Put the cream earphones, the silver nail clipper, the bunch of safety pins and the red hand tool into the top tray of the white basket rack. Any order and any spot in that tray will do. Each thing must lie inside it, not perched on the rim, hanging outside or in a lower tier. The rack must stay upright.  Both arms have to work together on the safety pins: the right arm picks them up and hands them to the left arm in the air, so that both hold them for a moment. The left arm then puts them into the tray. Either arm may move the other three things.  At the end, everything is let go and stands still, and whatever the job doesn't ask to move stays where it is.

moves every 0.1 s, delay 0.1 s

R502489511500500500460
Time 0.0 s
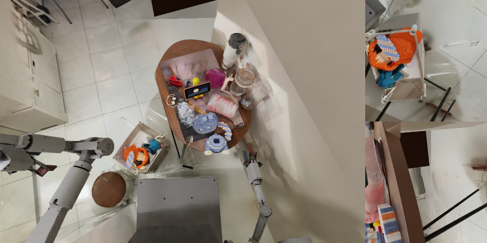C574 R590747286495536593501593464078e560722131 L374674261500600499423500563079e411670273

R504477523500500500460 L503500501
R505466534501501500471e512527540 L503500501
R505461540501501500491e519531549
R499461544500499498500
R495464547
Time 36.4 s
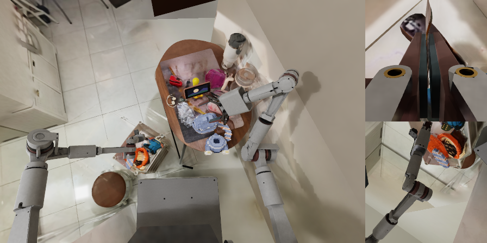C574 R523678310436577497556544430078e575692270 L432796307492597524596500530002e371665269

hold
hold
L500500500500500500540
L500500500500500500540
L500500500500500500540e494511495
L500499500500500500540e494511495
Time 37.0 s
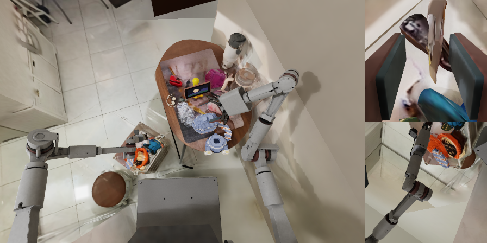C574 R523678310436577497556544430078e575692270 L432795307493597525596500529037e371665269

L500501499500499500534
L500500500500500500520
L500500500500501500506
hold
hold
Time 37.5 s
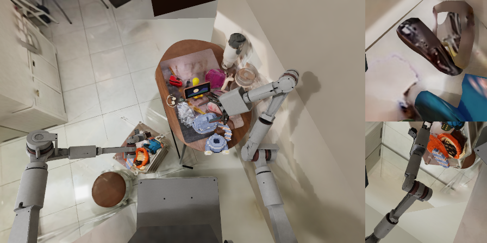C574 R523678310436577497556544430078e575692270 L432795308493597525596500529077e370667268

hold
hold
hold
L501494499e498500499
L505479498499499500500e493499497
L508461498498498499500e487497495
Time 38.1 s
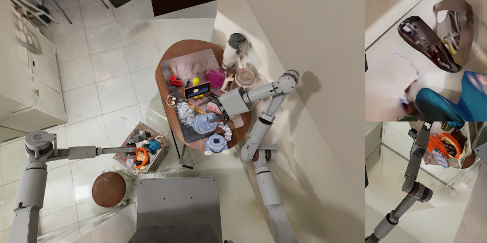C574 R523678310436577497556544430078e575692270 L433793307492597524596500529077e368667268

L509445499e482496493
L506433501e480495492
L501428503e480494492
L496432504501501499500e481494492
L493444504502501500500e485495493
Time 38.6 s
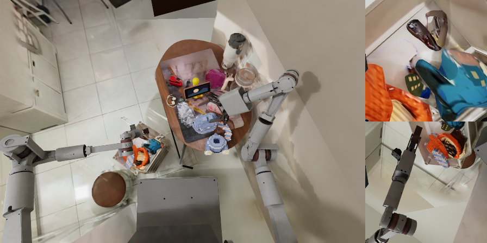C574 R523678310436577497556544430078e575692270 L434761306492597523595500530077e359665264

L494466502e491497496
L499487501e496499498
L500498501
hold
hold
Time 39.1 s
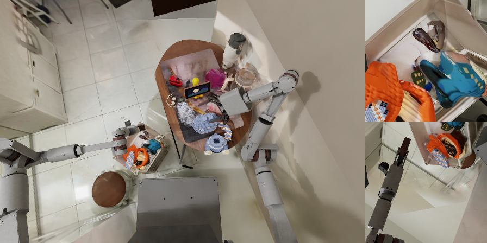C574 R523678310436577497556544430078e575692270 L433748307493597524595500530077e357664263

hold
L502498504501501500500e501500500
L510494515502504499500e508501504
L520490528502506499500e517502508
L529485539503507499500e527504512
L536480545503510499500e534504514
L541477548503511499500e540504514
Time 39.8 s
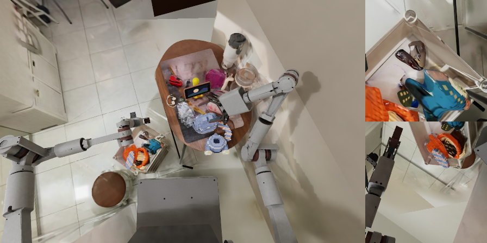C574 R523678310436577497556544430078e575692270 L442743321496596529598498519077e365665266

L544475548503512499500e544503514
L545476544502513498500e547502512
L546479538500512498500e549502510
L544481531499512499500e550501508
L543485523498513498500e547500505
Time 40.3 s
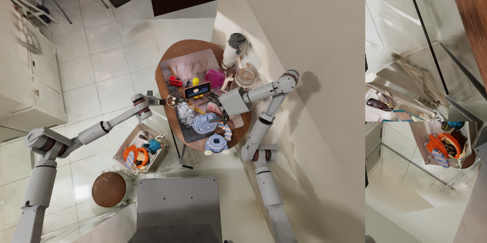C574 R523678310436577497556544430078e575692270 L463732344505595532600496496077e386667272

L538490516498512498500e543499502
L533494510498510498500e538499500
L528497505497509499500e532498499
L521499502497507499500e525498499
L513500500499504499500e513499499
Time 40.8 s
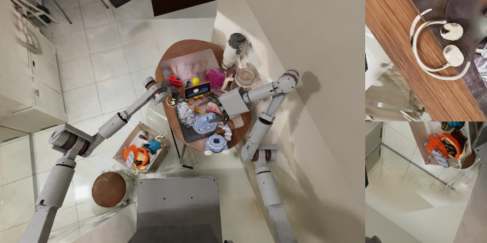C574 R523678310436577497556544430078e575692270 L482727352514596525596493473077e408666274

L505500499e504500500
hold
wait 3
L502516501e500500500
L503544502e498501500
L498549501e497502500
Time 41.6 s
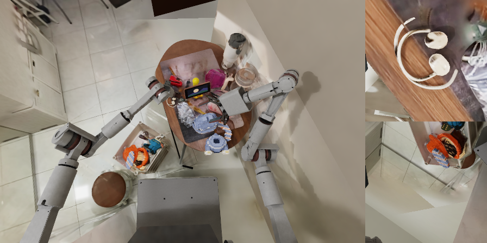C574 R523678310436577497556544430078e575692270 L486731353516595526595492470077e410666274

L496524500e499500500
L498505500
hold
hold
hold
L500499500500500500460
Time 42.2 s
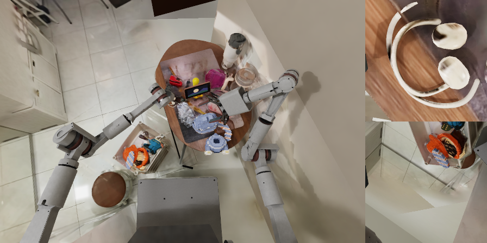C574 R523678310436577497556544430078e575692270 L485742353515596525595493470077e409667273

L500499500500499500460
L500500500500500500460e504508498
L500500500500500500460e504508498
L501501499499499500460
L500499501500500500460
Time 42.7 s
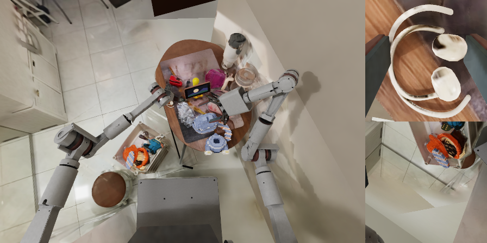C574 R523678310436577497556544430078e575692270 L485741353515596525596493471051e410668273

L500499500
hold
hold
hold
hold
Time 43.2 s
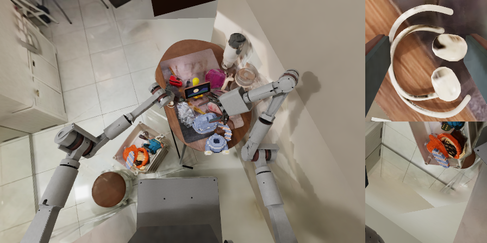C574 R523678310436577497556544430078e575692270 L485741353515596525595493471051e410668273

hold
L499489497e498498501
L496462490e491495502
L490443486e487493503
L490451490e489494502
L496479497e496497501
